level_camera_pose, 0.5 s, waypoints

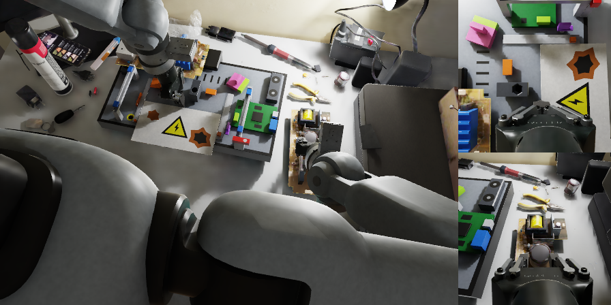R 209 820 393, 6 77 64, 100 0 -10, 34. L -124 800 482, 15 99 -4, -22 0 -98, 0. Camera 865, 0 92 40, 100 0 0
R552705348506577564600500490034 L469700371515599496478500402000

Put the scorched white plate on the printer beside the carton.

R552707349506576564600500490000 L469700371515599497478500402000
